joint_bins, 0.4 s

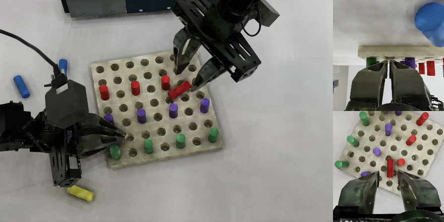R joints 23 34 7 30 56 57, 354 -28 60, -23 36 -90, 80 60 3, 31. L joints -8 35 53 72 -56 -3, 264 83 28, 16 -81 -56, 98 19 0, 2. Camera -1 5 702, 42 0 -91, 0 -100 0

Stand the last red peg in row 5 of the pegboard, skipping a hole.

129 140 122 128 125 136 117 128 128 128 128 128 128 8
